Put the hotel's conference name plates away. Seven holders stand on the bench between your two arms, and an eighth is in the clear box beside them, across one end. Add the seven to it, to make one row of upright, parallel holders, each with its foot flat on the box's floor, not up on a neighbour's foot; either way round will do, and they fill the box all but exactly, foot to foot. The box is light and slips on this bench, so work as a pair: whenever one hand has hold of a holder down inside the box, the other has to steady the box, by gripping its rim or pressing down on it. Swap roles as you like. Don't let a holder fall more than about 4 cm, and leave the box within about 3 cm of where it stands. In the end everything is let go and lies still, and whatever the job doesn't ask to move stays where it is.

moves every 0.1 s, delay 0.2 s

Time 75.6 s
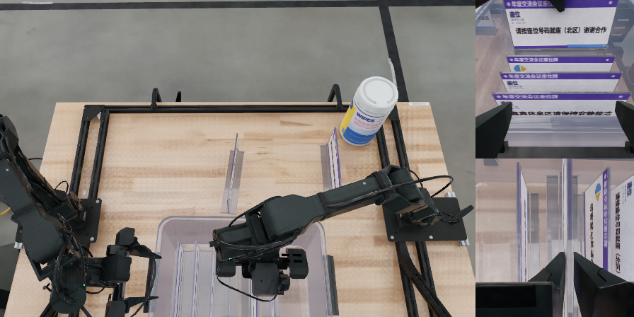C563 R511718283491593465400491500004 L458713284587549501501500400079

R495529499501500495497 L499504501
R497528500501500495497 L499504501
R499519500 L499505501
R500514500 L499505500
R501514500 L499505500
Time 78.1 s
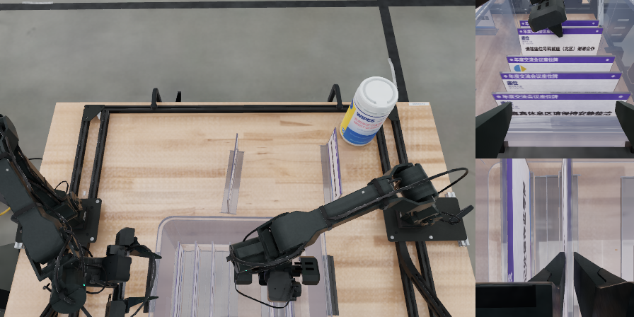C563 R522735282497594466400497500004 L458713284587549501501500400079

L499505501
L499505501
L499505500
L499505501
R500500501500500499517 L499505500
R500499500500500499517 L499505500
R499488500500500500513 L499505500
R499475500 L499504500
R499464509499500500500 L499504500
R500461517 L499505501
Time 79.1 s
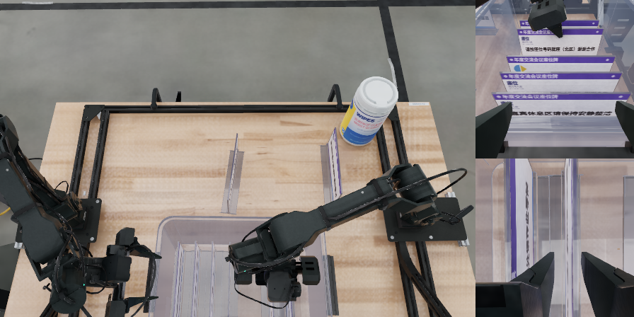C563 R522733282499594466400499500019 L458713284587549501501500400079

R503460530499500499531 L499505501
R507460537499500499531 L499505501
R512471537498500500520 L499505500
R516482532498500502500 L499505501
R517487529 L499505501
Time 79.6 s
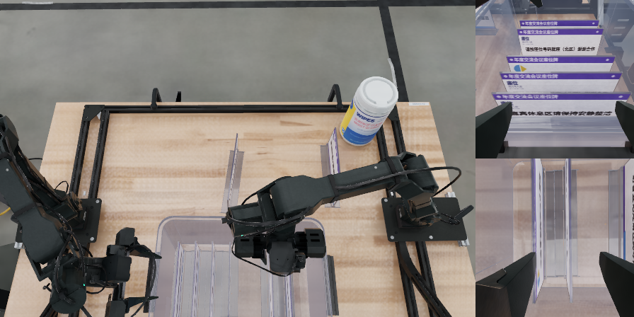C563 R524715295501594465400501501048 L458713284587549501501500400079

R511492519 L499505500
R511493519499500502500 L499505500
R517493524499500503500 L499505500
R519491531499501504500 L499504501
R512494519499500503500 L499504500
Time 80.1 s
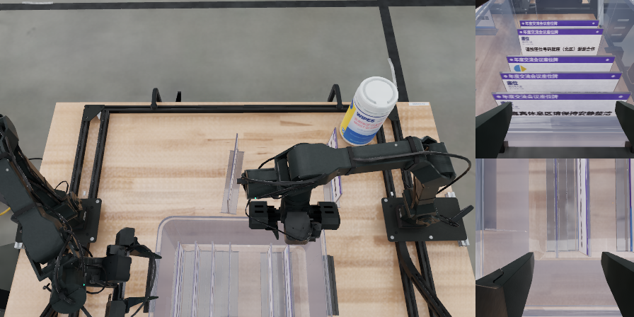C563 R531710307499593463400499501049 L458713284587549501501500400079

R512498519499500503500 L499505500
R516499525499500503500 L499505501
R520499531499500504500 L499504500
R513499519499500503500 L499505500
R512502518500500503500 L499505501
